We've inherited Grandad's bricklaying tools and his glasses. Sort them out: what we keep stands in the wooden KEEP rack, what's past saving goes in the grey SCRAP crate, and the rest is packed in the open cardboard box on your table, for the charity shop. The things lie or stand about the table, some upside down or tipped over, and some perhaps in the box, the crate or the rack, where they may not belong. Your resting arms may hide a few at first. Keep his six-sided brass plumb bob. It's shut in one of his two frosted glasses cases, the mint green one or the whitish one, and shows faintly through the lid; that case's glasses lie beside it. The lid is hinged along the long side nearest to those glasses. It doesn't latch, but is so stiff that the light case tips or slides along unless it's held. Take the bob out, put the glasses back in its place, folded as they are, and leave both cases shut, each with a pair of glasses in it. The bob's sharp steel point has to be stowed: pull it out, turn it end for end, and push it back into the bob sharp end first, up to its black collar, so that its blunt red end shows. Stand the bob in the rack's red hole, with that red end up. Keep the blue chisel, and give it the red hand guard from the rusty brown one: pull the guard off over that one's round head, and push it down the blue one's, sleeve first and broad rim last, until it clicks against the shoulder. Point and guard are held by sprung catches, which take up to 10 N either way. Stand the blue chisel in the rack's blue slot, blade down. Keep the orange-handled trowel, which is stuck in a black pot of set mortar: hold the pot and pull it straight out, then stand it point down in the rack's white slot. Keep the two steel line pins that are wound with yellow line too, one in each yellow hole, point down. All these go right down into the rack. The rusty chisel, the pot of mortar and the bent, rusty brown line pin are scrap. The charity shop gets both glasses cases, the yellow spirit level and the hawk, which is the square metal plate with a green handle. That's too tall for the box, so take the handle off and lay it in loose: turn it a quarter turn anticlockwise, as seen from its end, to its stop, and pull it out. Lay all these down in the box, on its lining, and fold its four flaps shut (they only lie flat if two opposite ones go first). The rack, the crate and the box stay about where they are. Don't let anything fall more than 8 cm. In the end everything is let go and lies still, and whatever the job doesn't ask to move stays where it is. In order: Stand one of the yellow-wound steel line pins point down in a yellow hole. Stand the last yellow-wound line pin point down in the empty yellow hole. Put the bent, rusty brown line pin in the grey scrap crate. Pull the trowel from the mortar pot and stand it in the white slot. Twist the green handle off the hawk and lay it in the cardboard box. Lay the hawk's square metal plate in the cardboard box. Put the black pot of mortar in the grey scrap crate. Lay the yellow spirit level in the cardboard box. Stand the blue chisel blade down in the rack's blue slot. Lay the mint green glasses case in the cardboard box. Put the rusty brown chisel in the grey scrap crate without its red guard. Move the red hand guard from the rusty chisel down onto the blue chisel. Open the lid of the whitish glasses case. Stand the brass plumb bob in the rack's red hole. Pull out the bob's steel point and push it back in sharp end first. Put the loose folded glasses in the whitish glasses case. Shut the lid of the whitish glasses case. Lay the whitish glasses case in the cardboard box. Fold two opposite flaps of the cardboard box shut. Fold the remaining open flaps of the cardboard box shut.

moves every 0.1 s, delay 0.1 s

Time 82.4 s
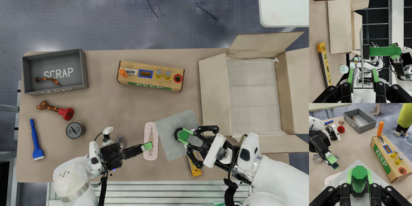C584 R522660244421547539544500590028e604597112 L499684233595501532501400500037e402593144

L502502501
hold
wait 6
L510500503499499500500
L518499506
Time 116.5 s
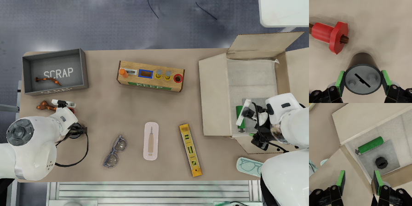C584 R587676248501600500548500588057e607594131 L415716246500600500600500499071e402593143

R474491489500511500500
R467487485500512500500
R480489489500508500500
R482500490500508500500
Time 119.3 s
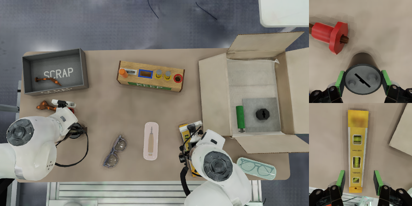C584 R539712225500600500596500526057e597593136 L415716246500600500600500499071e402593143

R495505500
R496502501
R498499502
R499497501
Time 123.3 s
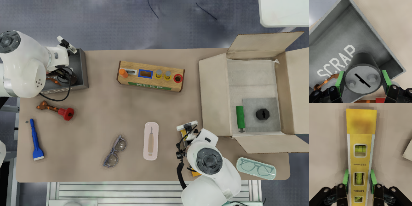C584 R538725225500600499597500525039e594594145 L406711304500600500586500449071e399609191

L500505500
L500506501
L501506501
L501504501
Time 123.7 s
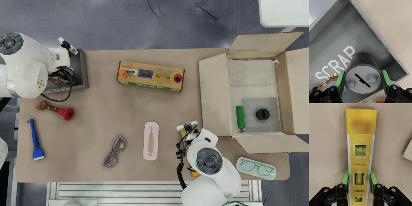C584 R538725225500600499597500525039e594594145 L406714305500600500586500449071e399610191

hold
hold
hold
hold
R503487505500501501490 L500499500500500499514
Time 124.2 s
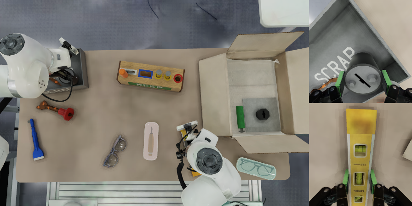C584 R538725225500600499597500525039e594594144 L406714305500600500586500449071e399610192

R507474511500502503490 L500500500500500499509
R510467512500502503490 L500500500500500500509
R513475515500502503490 L500487499
R515484521499503504490 L500474499
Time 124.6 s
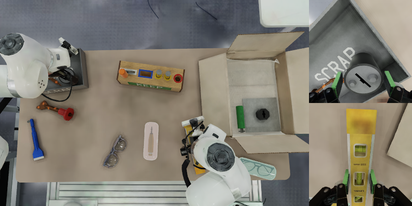C584 R541715230498600500597502523039e596594141 L406714305500600500586500449080e399610191

R518486527499504505490 L500466498
R510491515499502503490 L500481498
R508491514500501503490 L495494491498497500460
R512490519500502504490 L490496484497494500460
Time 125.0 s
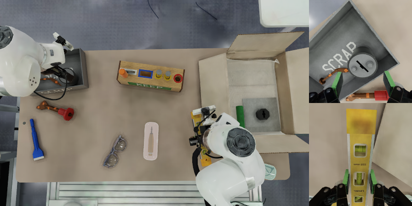C584 R547710239493600499598507519039e597594142 L405704304499600500586501449079e399608188

R520485529500504505490 L487489479496493500460
R511492516499502503490 L493491486498496500468
R507493514499501503490 L490501482497495500478
R511491519499502504490 L485507474495491500488
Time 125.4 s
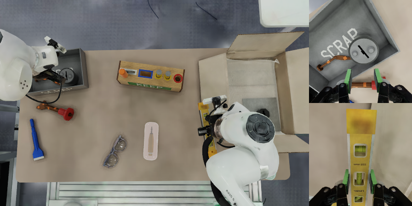C584 R553705247488599500598512515039e598594146 L401701297499600495591499458036e398604183

R519487527499503505490 L479504467494490500500
R511491518499502503490 L488499479497494500500
R508491515500502503490 L490502479497493500500
R511489520500503504490 L486504474496490501500
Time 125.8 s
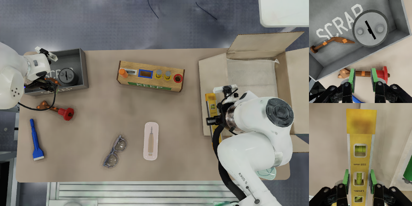C584 R559702256483599499598517511039e599594150 L395702287500599489595497468034e397602179

R519487527500503505490 L479504467495490501500
R512492518499502503490 L488500479497494500500
R508492516499502503490 L489502479496494500500
R512489520500503504490 L486504474495491500500
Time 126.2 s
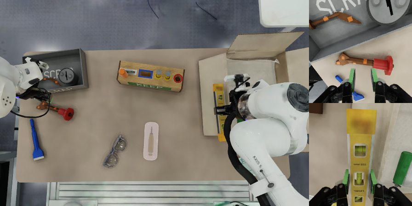C584 R565697265478598500597522507039e599595154 L388703277500599484598497480034e396600174

R519486527500503505490 L480503467494490500500
R512492518499501503490 L488501479497493500500
R507492517499502503490 L490502480497493501500
R511489521500503504490 L486504475496491501500
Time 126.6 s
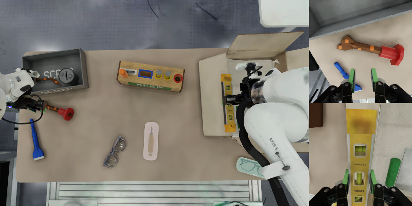C584 R570693274473596500596527504039e600597161 L382704266502597477600496494034e395598169

R519486527500503505490 L479503467494490501500
R512491517499502503490 L486500478496494500500
R509494518500502503490 L490502480496494500500
R512494522500503503490 L486505475496491501500
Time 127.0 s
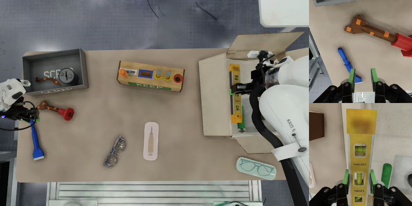C584 R576689282469595501595531500039e601599166 L376705256504596471600497505034e394597166

R519493529500503505490 L480505467495490501500
R512496519499501503490 L487502478497494501500
R506509514500502503490 L491509482497494500500
R506520513500503504490 L489517479496493501500
